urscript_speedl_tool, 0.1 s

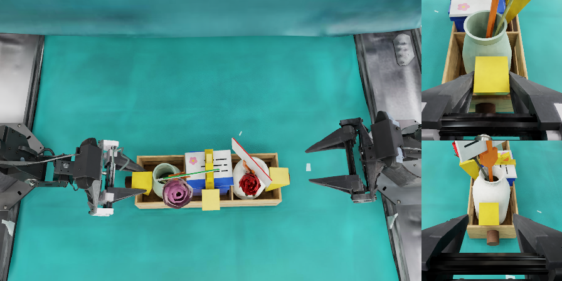R 210 657 182, -89 45 0, -1 -1 100, 53. L -137 746 170, 89 45 1, 1 0 -100, 36. Camera 827, 1 94 33, 100 -2 0

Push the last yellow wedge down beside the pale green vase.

speedl(in_tool([0.000, 0.000, 0.000, 0.00, 0.00, 0.00]), a=5) # right
rq_move(59) # right
speedl(in_tool([0.013, 0.007, 0.001, -0.03, 0.06, 0.00]), a=5) # left
rq_move(159) # left
